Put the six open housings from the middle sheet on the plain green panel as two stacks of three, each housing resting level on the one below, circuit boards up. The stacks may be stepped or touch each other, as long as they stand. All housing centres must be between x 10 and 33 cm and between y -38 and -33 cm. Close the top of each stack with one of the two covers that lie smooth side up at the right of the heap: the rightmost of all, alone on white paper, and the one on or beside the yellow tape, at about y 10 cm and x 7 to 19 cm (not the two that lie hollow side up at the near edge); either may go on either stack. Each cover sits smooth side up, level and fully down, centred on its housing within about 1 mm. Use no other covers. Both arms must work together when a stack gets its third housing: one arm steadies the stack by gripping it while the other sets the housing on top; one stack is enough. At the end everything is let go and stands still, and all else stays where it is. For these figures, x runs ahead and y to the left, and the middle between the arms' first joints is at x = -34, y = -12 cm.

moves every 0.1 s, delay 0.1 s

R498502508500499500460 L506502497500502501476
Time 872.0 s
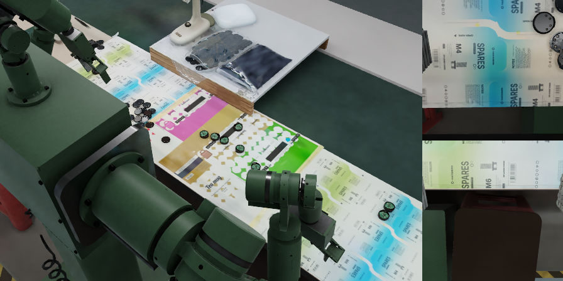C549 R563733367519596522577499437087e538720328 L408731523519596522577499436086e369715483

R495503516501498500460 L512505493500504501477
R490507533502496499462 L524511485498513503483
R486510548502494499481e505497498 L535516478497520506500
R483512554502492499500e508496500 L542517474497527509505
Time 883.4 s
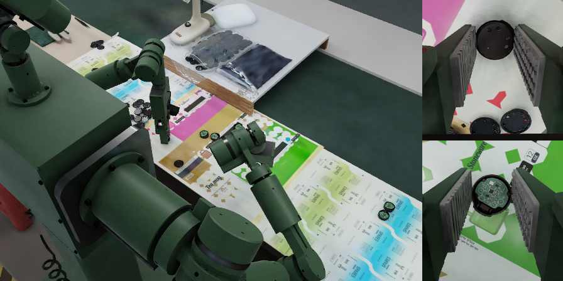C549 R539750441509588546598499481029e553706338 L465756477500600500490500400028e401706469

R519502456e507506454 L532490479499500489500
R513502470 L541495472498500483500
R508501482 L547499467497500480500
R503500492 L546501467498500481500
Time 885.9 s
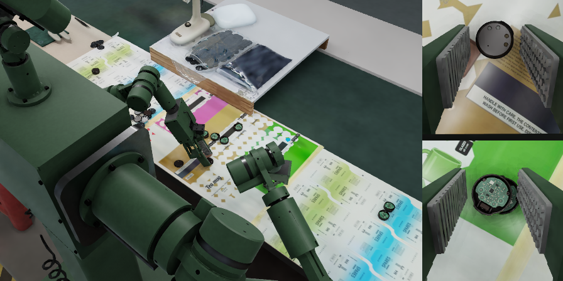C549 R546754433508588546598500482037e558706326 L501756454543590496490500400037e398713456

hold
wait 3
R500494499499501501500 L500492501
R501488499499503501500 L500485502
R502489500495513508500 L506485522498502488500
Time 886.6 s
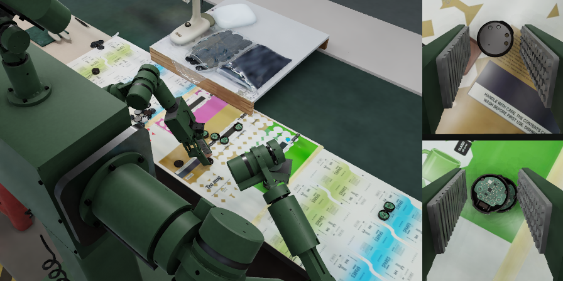C549 R546752432508589545598501480037e558705328 L500754455542590496490500400037e396713457

R502493499490522516500 L511487541496505477500
R503494501489527519500 L508495548496505474500
R504496500487529520500 L509499550496505473500
R503496500487529520500 L503502535497503484500
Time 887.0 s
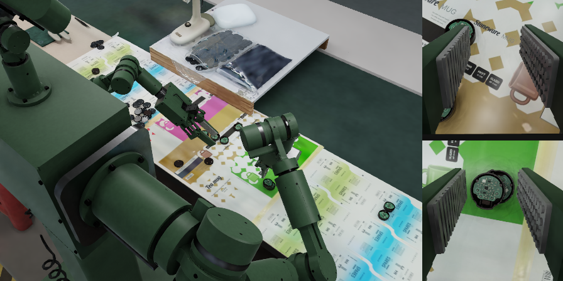C549 R548750431499596529582517446037e557702341 L506748471571569487482500402037e381720464

R503497501487529520500 L500502522498501493500
R503498500487529521500 L502500509499501497500
R503498499487530521500e495489521 L500501503
R504499499487530520500e496489519
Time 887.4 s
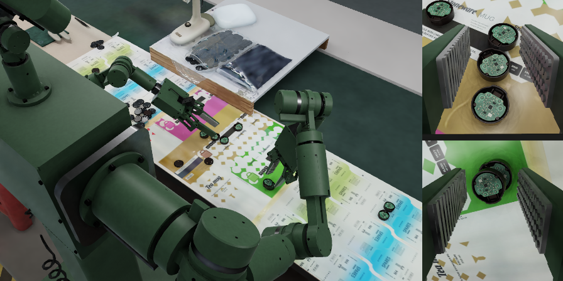C549 R549749430477596513541522412037e556696352 L506749480578561484480500402037e372722468

R503499500487529520500
R505500499487528519500
R505500499488525518500
R504500499493517512500
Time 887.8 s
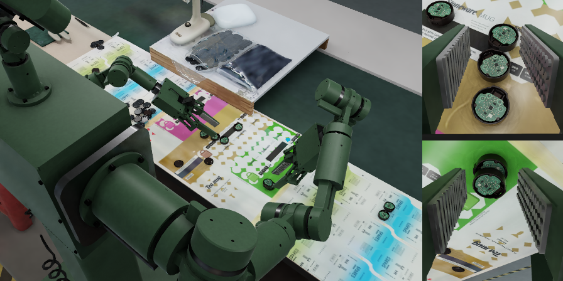C549 R551749430453588509494507400037e556690358 L506749480578561484480500402037e372722468

R503500499496510506500
R501500500498505503500
hold
hold
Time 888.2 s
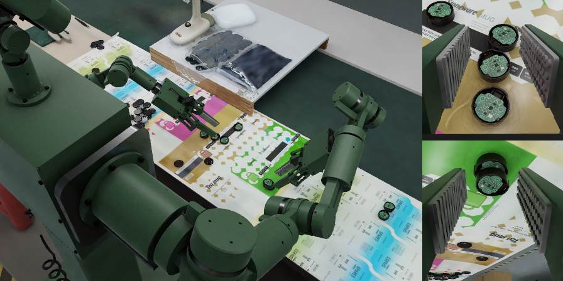C549 R552749430447584511480500402037e558688359 L506749480578561484480499402037e372722468

hold
R498504501 L501507500
R495508501 L503515499
R493513501 L501515499
R493517502 L500512500
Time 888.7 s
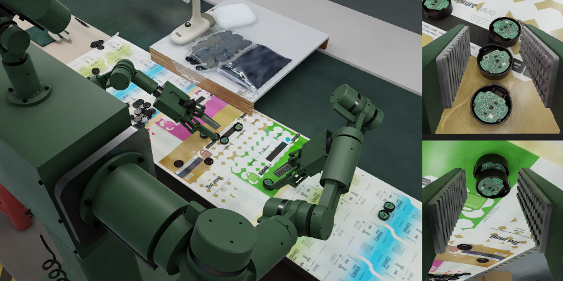C549 R550752430447584512480500402037e557690358 L507752480578561484480499402037e372722467

R495512501 L500507500501500499487
R498507500 L499502500501500499487
R500503500500500500489 L499501499500500500490
R500501499500500500489 L500501500500500500495
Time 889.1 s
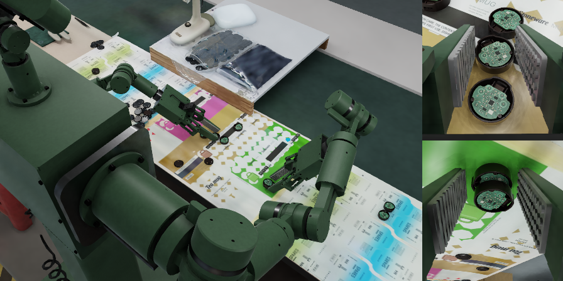C549 R549756431447584511479500402036e556691358 L507755480579560484480500402029e371722466

R500501500500500500493 L500501500500500500495
L500500500500500500495
L500500500500500500505
hold
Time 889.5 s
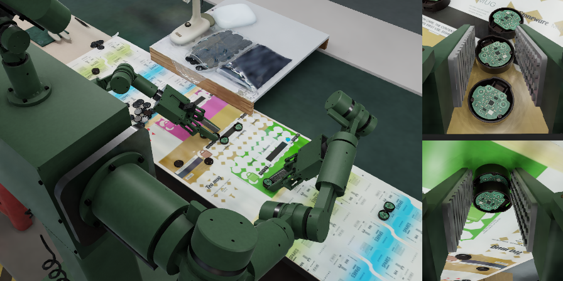C549 R549756430447584511479500402028e556692358 L507755480579560484480500402029e371722466

L500492500
L500483500
L510479484
L520478468
L528488454
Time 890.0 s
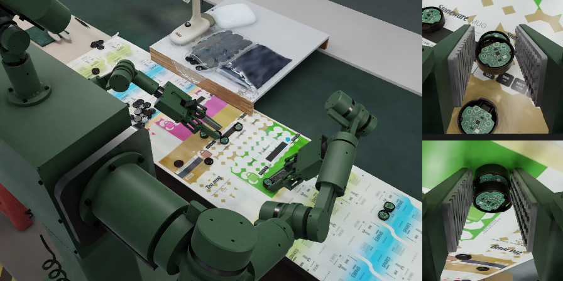C549 R549756430447584511479500402028e556692358 L510748475578560485480500402029e375722464

L533498446
L534500443
L534500443
L532501447
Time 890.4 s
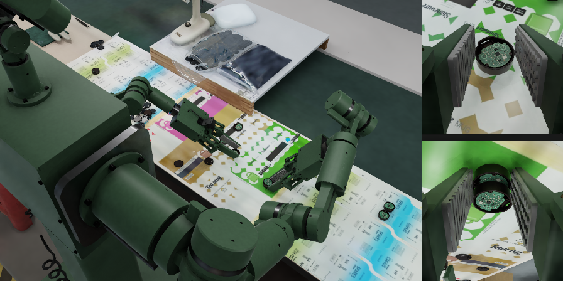C549 R549756430447584511479500402028e556692358 L524747452578560485481501402029e386720451

L530501449
L520500466
L511499479e510494498
L505500490e505497504
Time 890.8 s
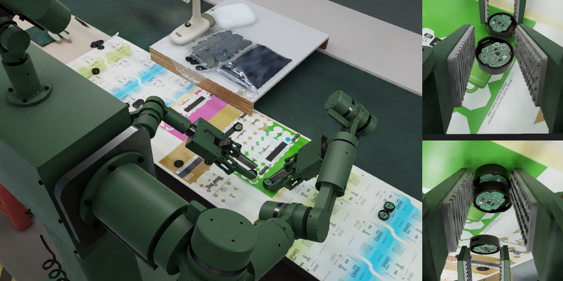C549 R549756430447584511479500402028e556692358 L535747434578560484480500402029e394717441

hold
hold
hold
L508500500
L516500498
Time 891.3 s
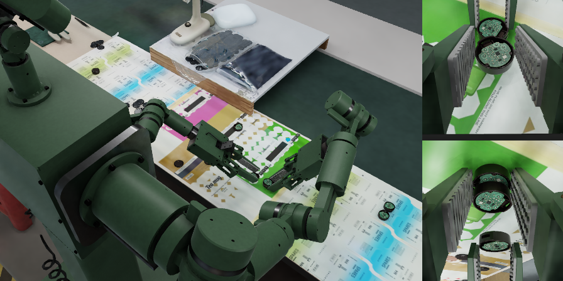C549 R549756430447584511479500402028e556692358 L537748433578560484480500402029e396715442

L522501497
L527503496e523481510
L516504497e515488513
L504505501
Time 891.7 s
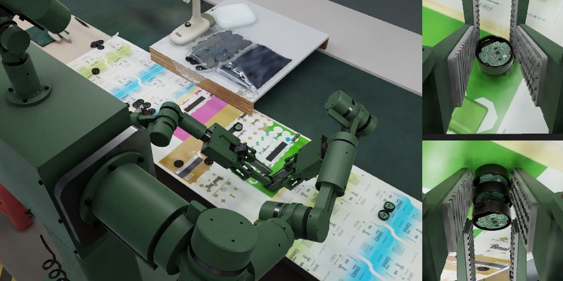C549 R549756430447584511479500402028e556692358 L546749431579560484480500402029e403710444

L501503501
hold
L500500500500500501514
L500500500500500501509
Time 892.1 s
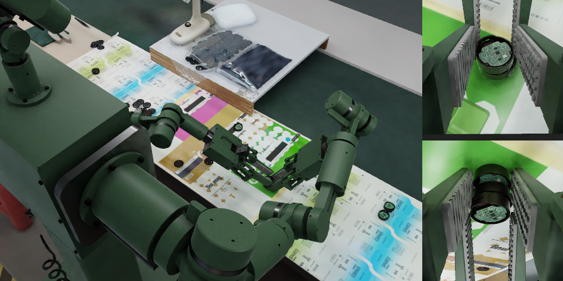C549 R549756430447584511479500402028e556692358 L547750431578560484480500402030e403710446

L500500500500500500507
hold
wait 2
R500500500500499500510 L497492501
R500499500500499500510 L493484502
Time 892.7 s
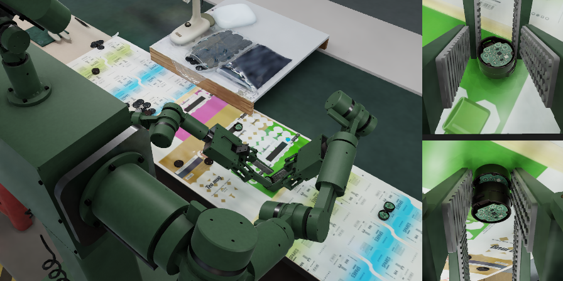C549 R549756430447584511479500402029e556691358 L546749432578561484480500402037e403710446

R500499500500500500507 L477482515
L462483528
R500491500 L454490537500499503500
R500482500 L449496541500498506500
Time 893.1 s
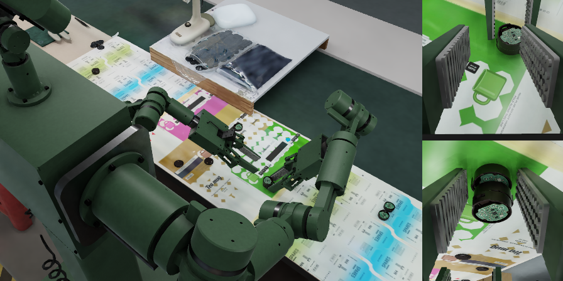C549 R549756430447584511480500402036e555691359 L534742440577561484481500402037e396715451

R490479514505490493500 L449496542501497507500
R481477527510479485500 L450495542502497509500
R476487533512472481500 L450494543501496511500
R474498535514469479500 L450494543501496511500
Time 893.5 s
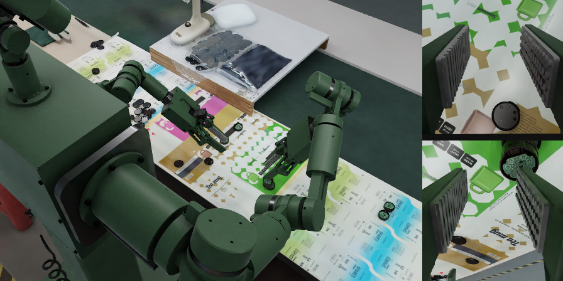C549 R543747438458590509503512401036e552689363 L510740458569572488485498401037e388718460

R475500533514469479500 L450494543502496511500
R476501531513469479500e474508512 L450493542502495512500
R477501531514469478500e474511509 L450493542502495512500
R475500531514468479500 L451493543502496511500
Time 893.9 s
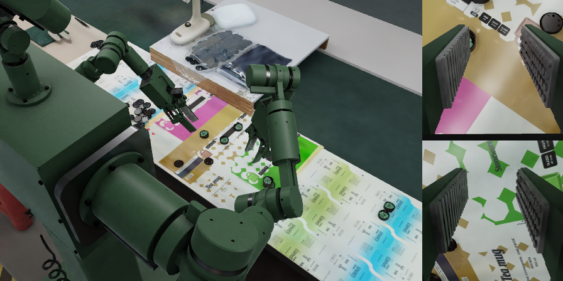C549 R533747453484597516554523419036e542690370 L487738477554584494492498400037e385715471

R476500531514468478500 L451493543501496511500
R475500532514469478500 L450493543501496511500
R473501535512471480500 L453494540501497508500
R472502537512473481500e481508502 L457494537501498506500
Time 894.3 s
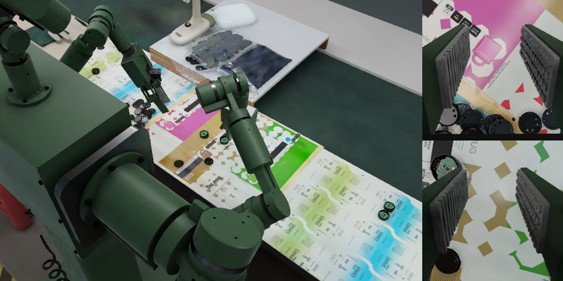C549 R522747468504593536591512460036e536694370 L464736495539592498499499400037e383711481

R481507524507483489500e483509500 L470496526501498504500
R489512511502494496500 L483497516501499502500
R496507505501498498500 L492499507
R499502500 L498500502
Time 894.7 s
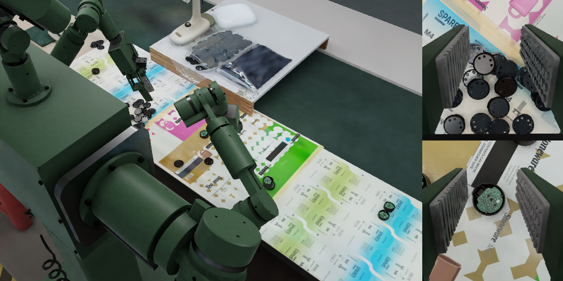C549 R514750478508588546598500481036e530697370 L452734505534594500501500400037e379709486

hold
hold
R500507500
R499515500
R499515499
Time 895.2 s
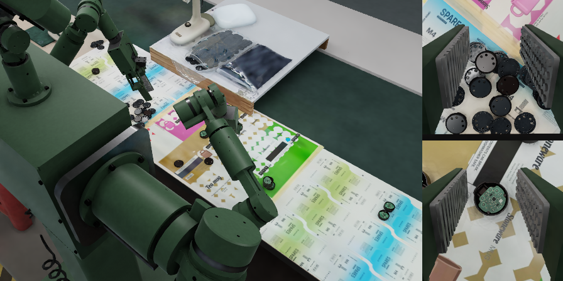C549 R514752478508588546598500481036e530698370 L452734505534594500501500400037e379709487

R500512499
R501506500500500500487
R501501500500500500487
R500500500500500500491
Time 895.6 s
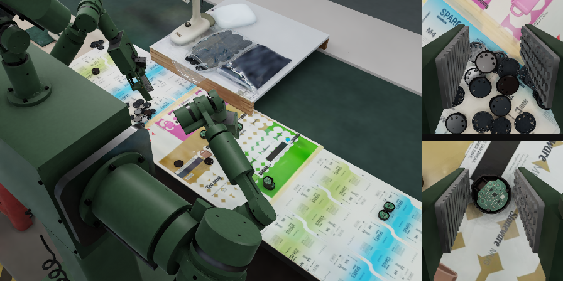C549 R514756478508588546598500482030e529699369 L452734505534594500501500400037e379709487

R500500500500500500495
R500500500500500500495
R500500500500500500495
R501493499500500500505
R501486499
R516485489
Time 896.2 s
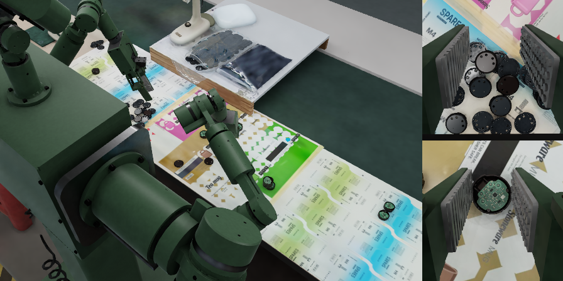C549 R514754477509588546598500481028e531699368 L452734505534594500501500400037e379709487

R532487478
R543494471
R548499467
R551501465
